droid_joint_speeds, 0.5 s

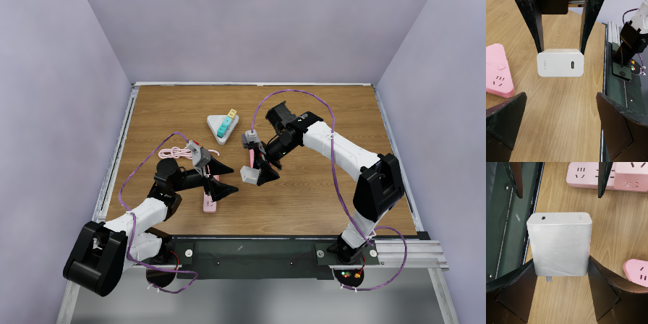R joints 36 99 85 -60 -53 -51, 214 -7 166, -35 74 -58, 93 21 -29, 52. L joints -22 61 16 46 56 -16, 199 72 176, 22 -98 0, -93 -21 30, 79. Camera -155 34 940, 48 0 -88, 0 -100 0

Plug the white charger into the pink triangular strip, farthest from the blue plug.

[0.00, 0.00, 0.00, 0.00, 0.00, 0.00, 0.86, -0.21, 0.20, 0.08, 0.11, -0.21, 0.00, 0.03]
